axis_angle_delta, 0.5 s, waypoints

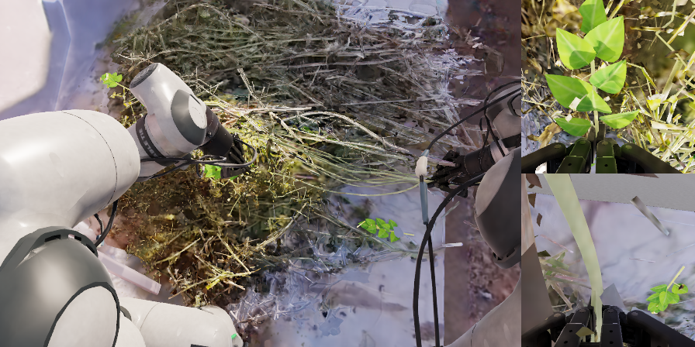R 501 -296 91, -7 57 -82, -99 -12 0, 10. L 404 192 199, -2 -40 -91, 99 14 -8, 5. Camera 65 -4 915, 42 19 -89, 22 -97 -11

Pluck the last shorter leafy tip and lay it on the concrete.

right position: 0.0 0.0 0.0; rotation: -0.41 0.03 0.91 0.3; gripper: 0.0
left position: -0.2 0.2 2.9; rotation: 0.44 0.90 -0.04 0.4; gripper: 0.5
